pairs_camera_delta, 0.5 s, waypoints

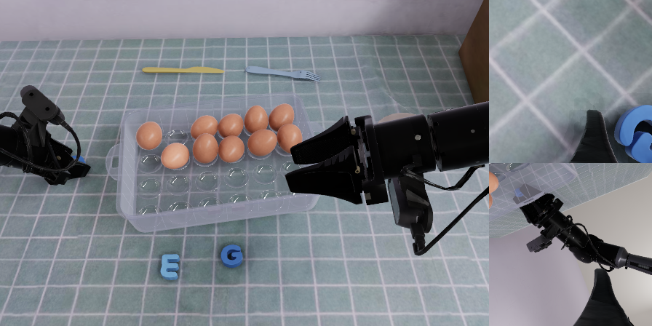R 62 5 428, -93 19 32, -18 51 -84, 49. L -294 -3 683, 40 17 90, 74 52 -42, 49. Camera 543, -2 -61 -79

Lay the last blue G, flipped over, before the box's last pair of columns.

R: position x=+1 y=+0 z=-5 rotation rx=-0.8 ry=-0.5 rz=+0.3 grip=+1 | L: position x=+0 y=+1 z=+1 rotation rx=-0.1 ry=-0.1 rz=-0.1 grip=-18
